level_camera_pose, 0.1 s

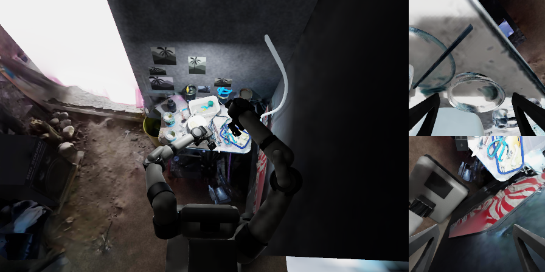R 189 894 497, -1 100 1, 76 0 65, 89. L 4 1277 634, -14 98 16, -75 0 -66, 85. Camera 1292, 2 89 46, 100 -2 0
R547723374499600501576500565089 L501819408486598516425500434085

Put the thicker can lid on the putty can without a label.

L501820408487598516424500435084
